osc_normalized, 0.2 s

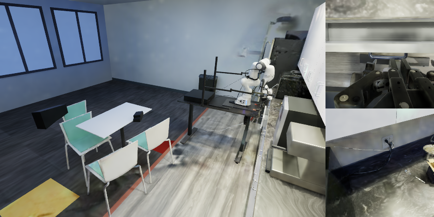R 245 25 21, 19 11 -98, -4 -99 -12, 13. Camera 162 -2722 1048, -46 78 -41, 86 51 0

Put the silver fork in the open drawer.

[0.033, 0.007, 0.022, 0.006, -0.028, 0.002, 0.09]
